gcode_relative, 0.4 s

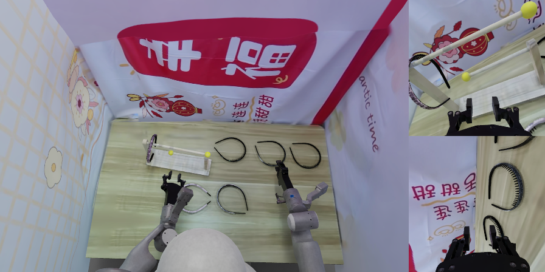R 455 -275 132, 89 14 -44, -44 -6 -90, 31. L 405 137 124, 97 -2 -24, -13 -89 -44, 31. Camera 60 4 1258, 42 2 -91, 3 -100 0

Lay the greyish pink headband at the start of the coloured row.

T2 G91 G1 X8.5 Y73.1 Z10.3 A-19.6 B-4.1 C9.3 S31.4
